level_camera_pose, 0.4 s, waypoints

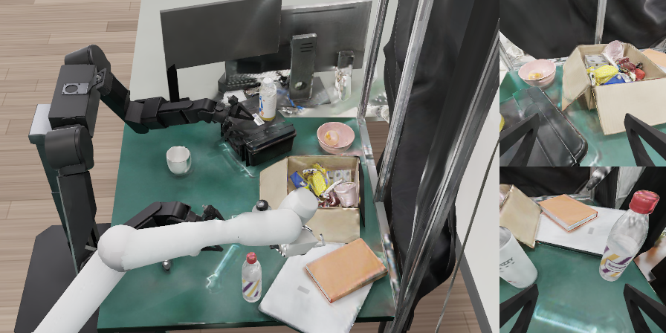R -86 1593 1217, 87 44 -20, -22 -2 -98, 90. L -4 1546 1692, 93 31 -20, -21 0 -98, 90. Camera 1769, 0 72 69, 100 0 0
R479898554587544480478498402090 L499886673593531480479500402090

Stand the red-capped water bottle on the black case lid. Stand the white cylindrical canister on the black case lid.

R480900550586542472470499405090 L499894655587534463461500408092
